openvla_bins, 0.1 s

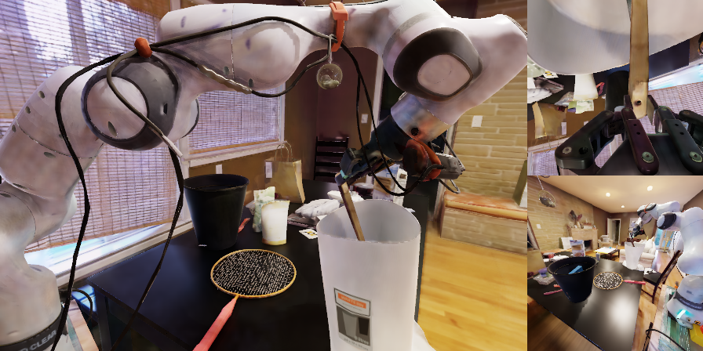R 180 10 587, -45 58 68, -85 -3 -53, 23. Camera 539, 1 -98 -22

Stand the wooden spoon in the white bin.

129 138 123 135 125 129 1
